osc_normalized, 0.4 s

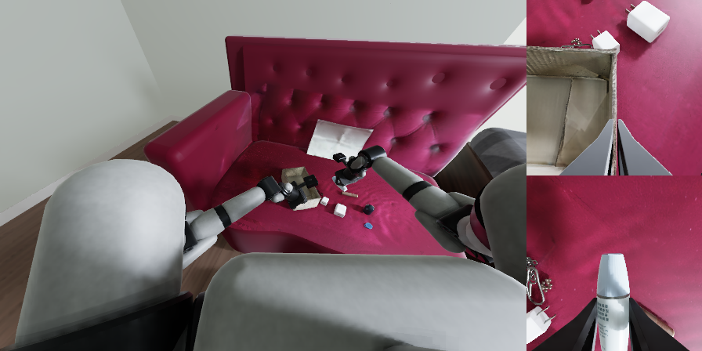R 565 -297 75, 35 3 -94, 32 -94 10, 25. L 456 -110 75, 17 -68 -71, -97 -24 -1, 3. Base. Camera 65 62 634, 69 1 -72, 2 -100 0

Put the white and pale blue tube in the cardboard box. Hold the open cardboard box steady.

[0.021, 0.089, 0.076, -0.017, 0.005, 0.078, 1.00, 0.000, 0.000, 0.000, 0.000, 0.000, 0.000, 1.00, 0.000, 0.000, 0.000]
